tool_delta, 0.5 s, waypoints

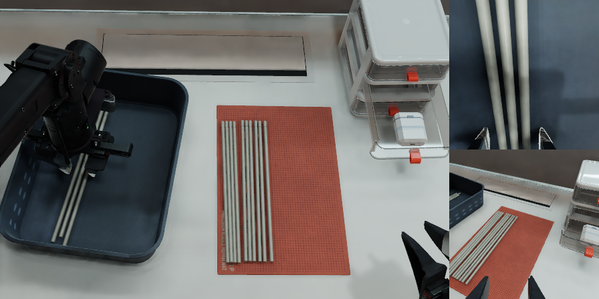R 259 641 248, -42 33 85, 90 1 44, 27. L -188 844 432, -2 100 -3, 99 1 -17, 35. Camera 861, 4 87 49, 100 -5 0

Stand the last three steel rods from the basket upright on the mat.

R500500500500500500501 L501500497500501500465
